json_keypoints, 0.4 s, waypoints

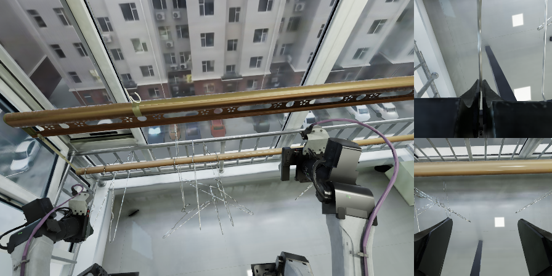R 271 -348 306, 82 2 -57, 2 -100 -1, 87. L 167 374 105, 45 -11 -88, -16 -99 4, 2. Camera -41 -64 859, 63 -1 -78, -5 -100 -3
{"right": {"points": [172.1, -350.4, 374.8, 269.3, -294.2, 306.6, 271.8, -401.1, 306.0]}, "left": {"points": [112.9, 387.7, 211.6, 165.6, 363.4, 105.9, 169.1, 385.4, 105.0]}}

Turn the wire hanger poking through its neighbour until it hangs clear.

{"right": {"points": [172.1, -350.4, 374.8, 269.3, -294.1, 306.7, 271.8, -401.1, 306.1]}, "left": {"points": [114.6, 378.1, 203.7, 176.0, 362.4, 101.2, 177.6, 382.4, 101.1]}}
